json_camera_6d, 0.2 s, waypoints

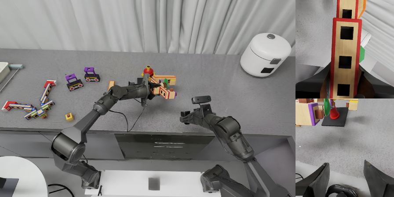R 183 64 753, -32 -14 94, 95 -10 31, 57. L 48 -47 818, 83 -14 55, 9 -92 -37, 31. Camera 870, 0 -55 -83
{"right": {"position": [0.183, 0.064, 0.753], "rotation": [-0.050, -0.984, -0.168, 0.947, -0.100, 0.305], "gripper": 0.057}, "left": {"position": [0.048, -0.047, 0.818], "rotation": [-0.556, -0.356, 0.751, 0.092, -0.924, -0.370], "gripper": 0.031}}

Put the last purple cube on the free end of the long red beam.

{"right": {"position": [0.186, 0.047, 0.761], "rotation": [-0.107, -0.965, -0.241, 0.956, -0.166, 0.240], "gripper": 0.057}, "left": {"position": [0.049, -0.049, 0.821], "rotation": [-0.567, -0.374, 0.733, 0.099, -0.915, -0.390], "gripper": 0.000}}
